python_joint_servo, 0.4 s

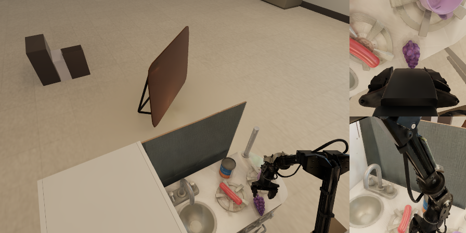R joints -27 32 29 4 45 3, 228 -110 90, -23 15 -96, -54 -84 0, 50. Camera 49 362 891, 63 -32 -71, -45 -89 0
arm.servo_j([-0.469, 0.551, 0.510, 0.071, 0.790, 0.047])
arm.gripper.move(0.050)

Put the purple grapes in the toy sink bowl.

arm.servo_j([-0.479, 0.607, 0.494, 0.057, 0.729, 0.018])
